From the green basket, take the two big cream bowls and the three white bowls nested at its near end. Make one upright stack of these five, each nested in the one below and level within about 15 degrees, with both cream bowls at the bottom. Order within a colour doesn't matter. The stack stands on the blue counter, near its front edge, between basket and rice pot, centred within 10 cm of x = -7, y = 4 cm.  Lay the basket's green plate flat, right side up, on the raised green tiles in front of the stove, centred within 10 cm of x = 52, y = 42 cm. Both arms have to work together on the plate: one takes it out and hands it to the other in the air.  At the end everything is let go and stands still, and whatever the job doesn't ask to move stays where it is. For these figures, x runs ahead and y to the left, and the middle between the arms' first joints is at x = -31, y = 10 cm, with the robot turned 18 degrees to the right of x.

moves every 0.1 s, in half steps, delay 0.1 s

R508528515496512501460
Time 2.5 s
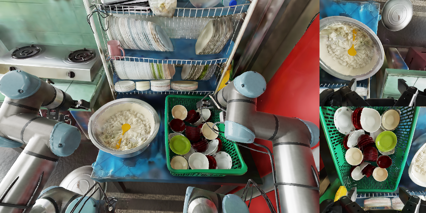C548 R563633367498588548400499499087 L410632363498587549400500495087

R519558532492524501460
R532598554484542502460
R540628571480554503490
R548648582476564503460
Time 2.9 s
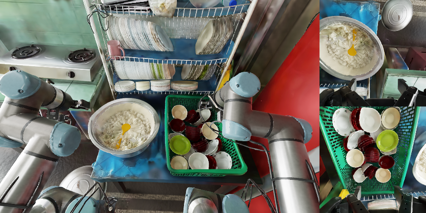C548 R565638371502589545400498507064 L410632363498587549400500495087

R551660588476570503474
R551668590474572504482
R553670590474574504482
R553674588476570503500
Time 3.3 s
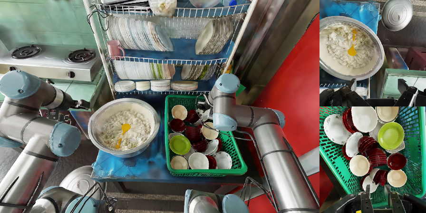C548 R571657381511593534406499535032 L410632363498587549400500495087

R552676586476566503500
R549680578480556503500
R548684570482548502500
R544674556488534502500
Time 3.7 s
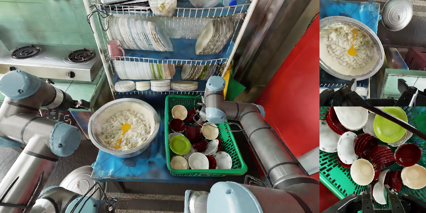C548 R577677391517596521419502559029 L410632363498587549400500495087

R538666543492524501500
R528622526496514501500
R518582516498508500500
R511546507
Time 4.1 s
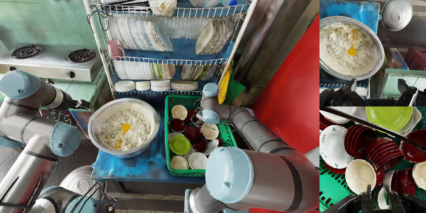C548 R581696397519597515427504568029 L410632363498587549400500495087

R505524503
R502512502
R502506500
R502504500
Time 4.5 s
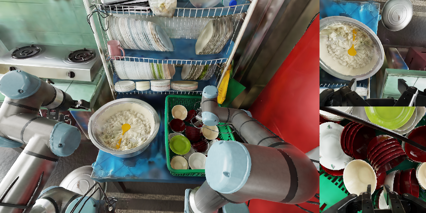C548 R582700398519597514427504569029 L410632363498587549400500495087

hold
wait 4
R505528503498500502500
R509556507497498505500
R511576509
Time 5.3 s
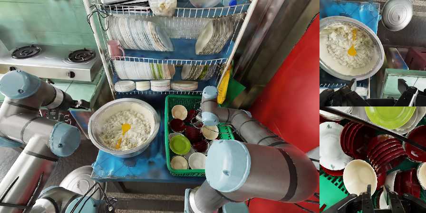C548 R583702398519597514428504569029 L410632363498587549400500495087

R514586510
R513580508
R511574509
R509556507
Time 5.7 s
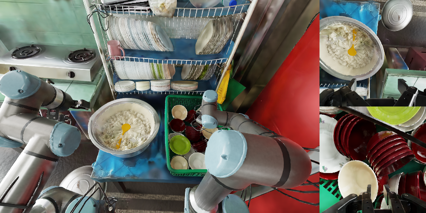C548 R584711399517598513427504568029 L410632363498587549400500495087

R505538505
R503524504500500502470
R502514502500500502470
R500508500500500500470
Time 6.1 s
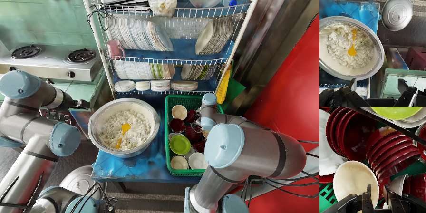C548 R585716400517598513427504568029 L410632363498587549400500495087

R500506500
R500488500500500500486
R500470500
R494450497
